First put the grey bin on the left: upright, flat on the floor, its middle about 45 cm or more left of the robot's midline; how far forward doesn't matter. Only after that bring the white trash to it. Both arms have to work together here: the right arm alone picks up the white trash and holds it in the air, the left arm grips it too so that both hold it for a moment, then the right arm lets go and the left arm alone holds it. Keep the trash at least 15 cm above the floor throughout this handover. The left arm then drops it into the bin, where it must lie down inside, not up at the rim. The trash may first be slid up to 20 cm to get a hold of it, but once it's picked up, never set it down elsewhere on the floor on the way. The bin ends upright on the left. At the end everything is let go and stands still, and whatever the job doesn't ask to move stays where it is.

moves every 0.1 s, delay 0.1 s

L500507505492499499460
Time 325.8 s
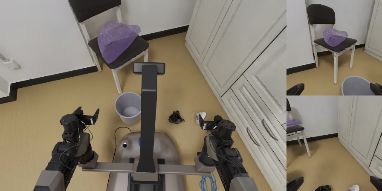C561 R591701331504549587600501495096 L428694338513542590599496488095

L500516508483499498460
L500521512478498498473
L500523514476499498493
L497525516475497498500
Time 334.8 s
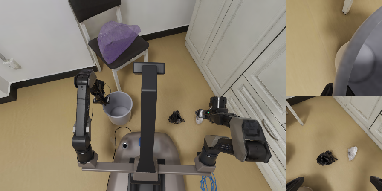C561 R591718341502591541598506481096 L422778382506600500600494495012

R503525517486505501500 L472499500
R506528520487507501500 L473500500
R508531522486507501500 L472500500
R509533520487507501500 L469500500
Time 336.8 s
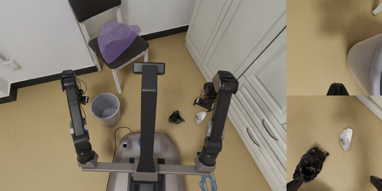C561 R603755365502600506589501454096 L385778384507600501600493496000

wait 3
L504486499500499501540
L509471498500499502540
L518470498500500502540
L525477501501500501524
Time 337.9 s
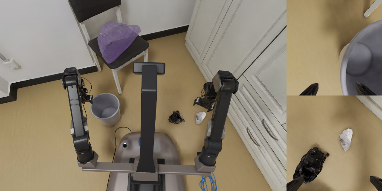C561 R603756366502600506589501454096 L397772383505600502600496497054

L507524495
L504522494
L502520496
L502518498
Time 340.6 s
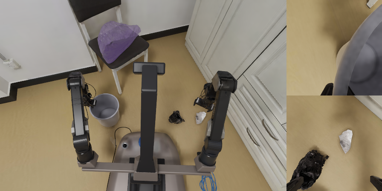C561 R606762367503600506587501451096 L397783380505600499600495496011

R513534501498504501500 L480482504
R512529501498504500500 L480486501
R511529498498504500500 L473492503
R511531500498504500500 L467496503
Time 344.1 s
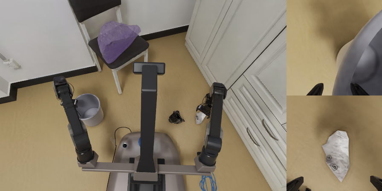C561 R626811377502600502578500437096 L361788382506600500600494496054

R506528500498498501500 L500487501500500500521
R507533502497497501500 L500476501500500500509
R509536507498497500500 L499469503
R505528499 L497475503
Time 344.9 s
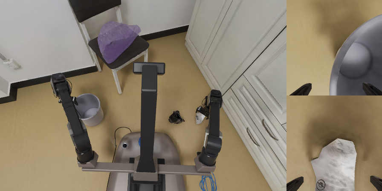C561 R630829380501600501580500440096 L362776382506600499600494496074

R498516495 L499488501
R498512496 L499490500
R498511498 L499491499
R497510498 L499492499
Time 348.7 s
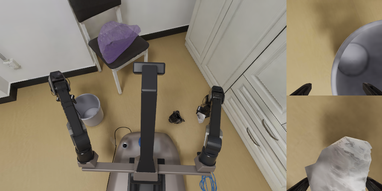C561 R624813377492600498590506457073 L361770382506600500600494496074

R473434509504483505490
R464440507504482506490
R454444507505481507490
R448451504505481507490
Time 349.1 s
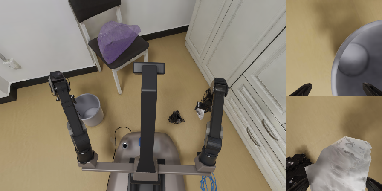C561 R611792378485599500597515480073 L361770382506600500600494496074

R445455502505481507490
R443458501505481507490
R442460501506481507490
R441460501507481508490
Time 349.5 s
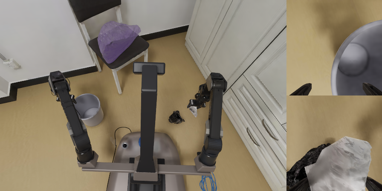C561 R591779378476597500597524505073 L361770382506600500600494496074

R441460500507481508490
R442460499507481508490
R442460498507481508490
R442460497508481508490
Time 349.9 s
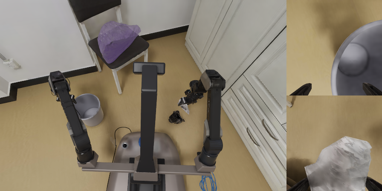C561 R570766378467594501590531531073 L361770382506600500600494496074

R442461497508481508490
R441461496508481508490
R442461496509481508490
R449465499509484507490
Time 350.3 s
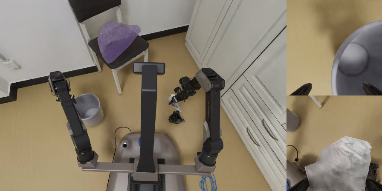C561 R549753376458591500576535555073 L361770382506600500600494496074

R458470499507488506490
R463474498506489505490
R474481499505492504490
R472483499505492504490
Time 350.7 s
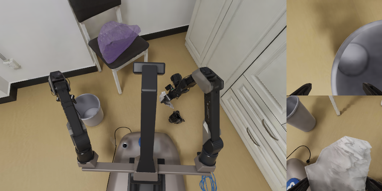C561 R535745376452588501565535567073 L361770382506600500600494496074

R468483499506490504490
R462481497507489505490
R472485497505492504490
R471488497504492503490
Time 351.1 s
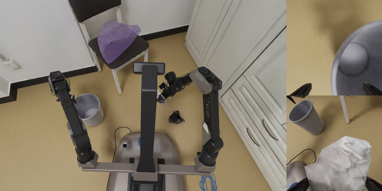C561 R523739376448585502555532577073 L361770382506600500600494496074

R467488498505490504490
R460487496506489505490
R471491496504492503490
R471493496505492503490
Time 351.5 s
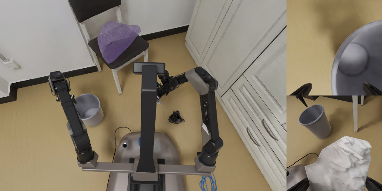C561 R511735376444583502545529585073 L361770382506600500600494496074

R467494497506491504490
R460494495506490505490
R470496496505492503490
R470498496505492503490
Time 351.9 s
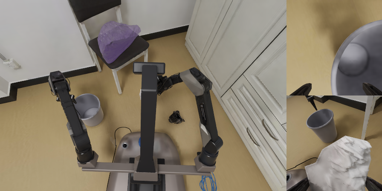C561 R499734376440580502534523591073 L361770382506600500600494496074

R466498497506492504490
R460498496507491505490
R471500495505492503490
R470501496505493503490
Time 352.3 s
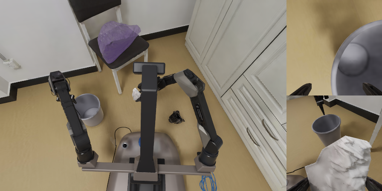C561 R487733376436577502524517596073 L361770382506600500600494496074

R466500497506492503490
R462500495507491504490
R471502495505493503490
R476503495504494502490
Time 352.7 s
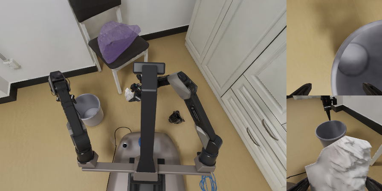C561 R475733376433574503514509599073 L361770382506600500600494496074

R478501497504495502490
R479500497504495502490
R483500497503495501490
R487500498503497501490
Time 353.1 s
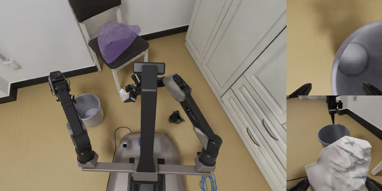C561 R467734376431572502508504600073 L361770382506600500600494496074

R490500499502498501490
R491499498502497501490
R491498499502497501490
R492498499502498501490
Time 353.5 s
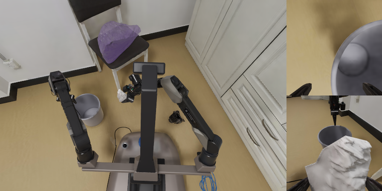C561 R464734376430571502505502600073 L361770382506600500600494496074

R492499499502498501490
R494499499
R497498499
R499498499
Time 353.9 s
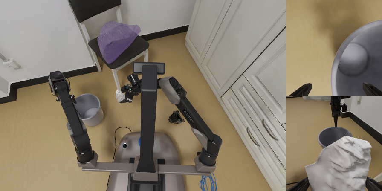C561 R461734375429571502504500600073 L361770382506600500600494496074

R500497500
R500497501
R500497501
R500498500
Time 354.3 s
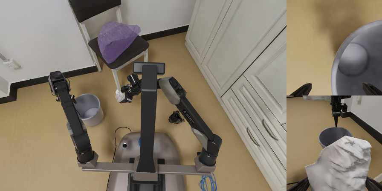C561 R461734375429571502504500600073 L361770382506600500600494496074

hold
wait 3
L519486500500500495500
L538473500500500491500
L547463501501500489500
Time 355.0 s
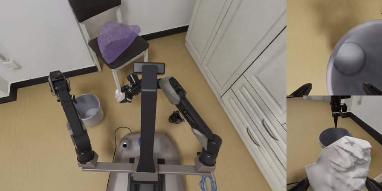C561 R461734375429571502503500600073 L367767380512599499599488498074

L549460505502501489500
L548460503501501489500
L548460503501501489500
L549461502501501489500
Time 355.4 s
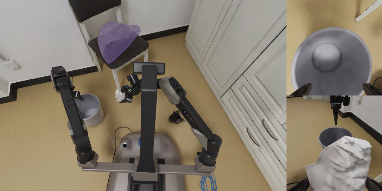C561 R461734375429571502503500600073 L386753380529596499596471497074

L549462502501501489500
L549462502501501489500
L549462501501501489500
L549462501501501488500
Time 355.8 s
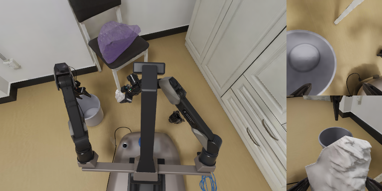C561 R461734375429571502503500600073 L405739379544590499590456498074

L549462500501501488500
L548462500501502489500
L549462499501502489500
L550463500502501489500
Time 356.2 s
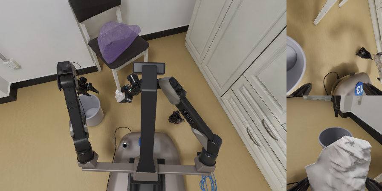C561 R461734375429571502503500600073 L424725379558581498581442498074

L550464499502501488500
L546475499502502490500
L542487498501502493500
L531495498501502495500
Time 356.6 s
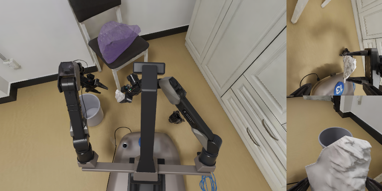C561 R461734375429571502503500600073 L441716378568573499573432498074

L529505498501502497500
L529513500
L530516498
L523515498
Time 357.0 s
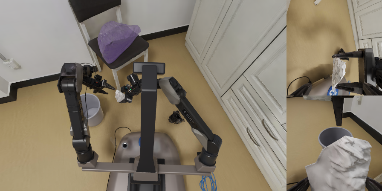C561 R461734375429571502503500600073 L452720378571571499571429498074

L517514498
L512513498
L510512498
L508511498
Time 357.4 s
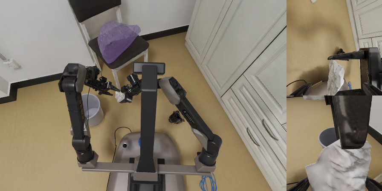C561 R461734375429571502503500600073 L457724377571571499571429496074

L507509499
L507508499
L507508499
L507508498
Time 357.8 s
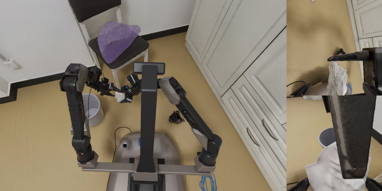C561 R461734375429571502503500600073 L459726377571571499570429496074

L505507498
L503505499
L502503499
L501502499
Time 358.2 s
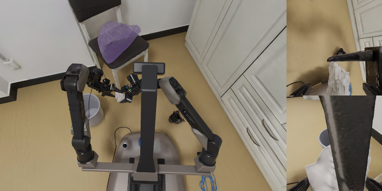C561 R461734375429571502503500600073 L460727377571570499570429496074

L501502499
L501502499
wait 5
L500500500500500500460
L500500500500500500460
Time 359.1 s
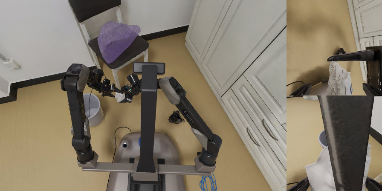C561 R461734375429571502503500600073 L461728377571571498571429496061

L500500500500500500460
L500500500500500500460
L500500500500500500471
L500499501500500499480
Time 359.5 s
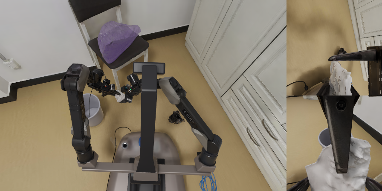C561 R461734375430571502503500600073 L460728377570571498571430496020

L500499501500500499480
L501499500500500500481
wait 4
R500500501500500500524
R500500501500500500524
